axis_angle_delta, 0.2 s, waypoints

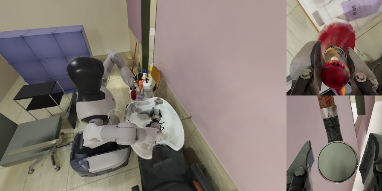R 480 -61 418, 27 96 4, -93 25 25, 59. L 330 470 209, 19 40 -90, 86 -51 -5, 27. Camera 259 -670 1249, 12 69 -72, 98 -18 -1

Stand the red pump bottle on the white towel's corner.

right position: 0.0 0.0 0.0; gripper: 6.0
left position: 0.0 -0.1 -1.5; rotation: -0.55 0.80 0.23 0.3; gripper: 0.0
